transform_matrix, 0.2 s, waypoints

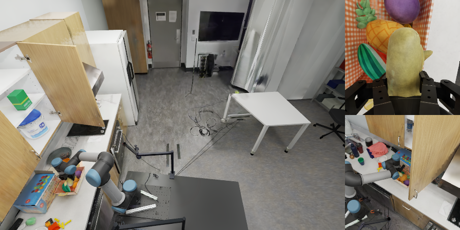R 563 -123 365, 0 0 -100, -100 -7 0, 35. Camera -315 737 1821, -7 -76 -65, -100 9 0
matrix: 0.073 -0.997 -0.001 0.563 -0.997 -0.073 0.001 -0.123 -0.001 0.001 -1.000 0.365; gripper: 0.035

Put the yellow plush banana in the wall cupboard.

matrix: 0.081 -0.991 0.108 0.555 -0.997 -0.080 0.017 -0.137 -0.009 -0.109 -0.994 0.408; gripper: 0.000
